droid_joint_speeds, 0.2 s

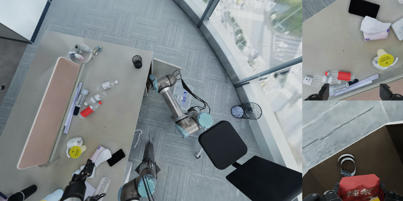R joints 70 12 60 -173 -80 -20, 700 -367 -526, 23 11 -97, -3 99 10, 65. L joints 73 -126 111 -102 -81 -16, 373 370 430, 48 1 -88, -3 100 0, 87. Camera 304 -52 994, 10 -11 -99, -72 -69 0

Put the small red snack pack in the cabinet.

[0.10, 0.53, -0.62, 0.07, -0.02, 0.10, 0.26, 0.00, 0.00, 0.00, 0.00, 0.00, 0.00, 0.00]
